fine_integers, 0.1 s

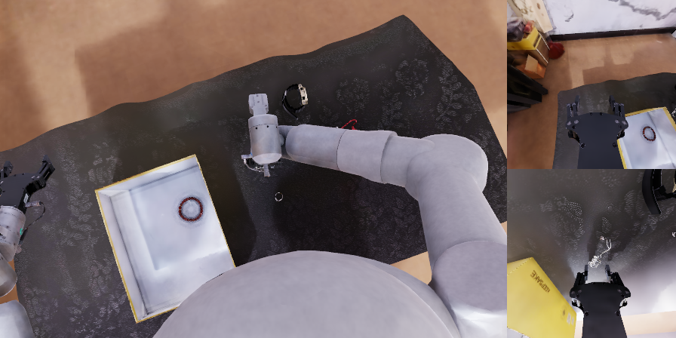R 348 -100 33, 0 0 -100, -23 -97 0, 40. L 456 365 265, 78 -15 -60, -17 -99 2, 69. Camera 142 -6 1194, 17 -6 -98, -32 -95 0
34786,-9990,3285,31180,-3595,-9,4045,45596,36504,26463,27197,-2177,13518,6940

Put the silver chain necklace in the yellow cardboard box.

34921,-9844,2794,31228,-3837,-3,4230,45607,36493,26472,27201,-2174,13516,6940
